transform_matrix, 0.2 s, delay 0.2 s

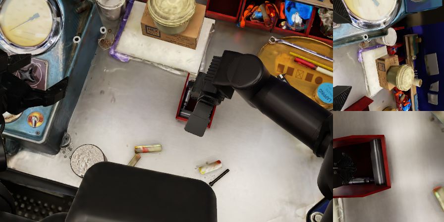R 465 -24 59, 15 13 -98, 11 98 15, 0. L 371 319 271, 77 -26 -58, -30 -95 4, 103. Camera 71 -36 1156, 29 8 -95, 27 -96 0
right matrix: -0.981 0.113 0.155 0.465 0.134 0.982 0.130 -0.024 -0.137 0.149 -0.979 0.059; gripper: 0.000
left matrix: 0.570 -0.295 0.767 0.371 -0.139 -0.954 -0.264 0.319 0.810 0.044 -0.585 0.271; gripper: 0.103

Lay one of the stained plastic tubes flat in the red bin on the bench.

right matrix: -0.950 0.272 0.150 0.441 0.286 0.955 0.081 -0.011 -0.121 0.120 -0.985 0.088; gripper: 0.029
